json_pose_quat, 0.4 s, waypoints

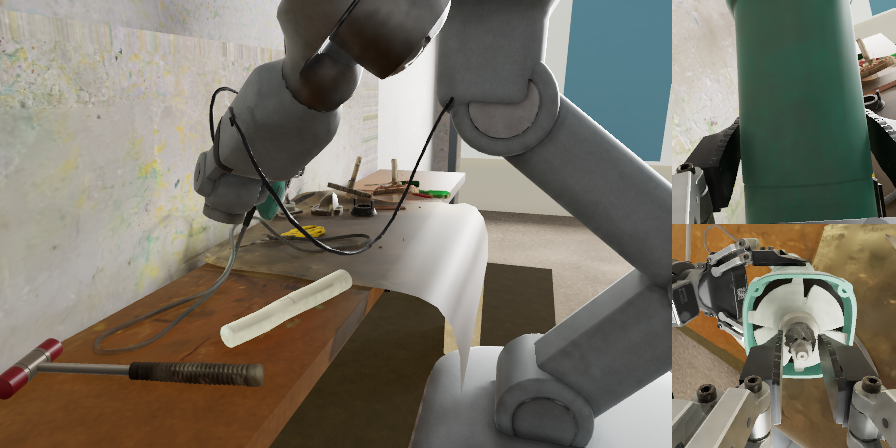R 348 -53 295, 13 58 -81, 29 -80 -52, 23. L 365 6 201, 21 -98 -4, -94 -19 -30, 65. Camera -55 929 325, 31 -92 -25, -95 -32 0
{"right": {"position": [0.348, -0.053, 0.295], "rotation": [0.292, -0.943, -0.122, -0.105], "gripper": 0.023}, "left": {"position": [0.365, 0.006, 0.201], "rotation": [0.349, 0.488, -0.533, 0.596], "gripper": 0.065}}

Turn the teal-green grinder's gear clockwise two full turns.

{"right": {"position": [0.344, -0.076, 0.325], "rotation": [0.291, -0.943, -0.121, -0.105], "gripper": 0.048}, "left": {"position": [0.362, 0.000, 0.201], "rotation": [0.348, 0.489, -0.531, 0.598], "gripper": 0.024}}
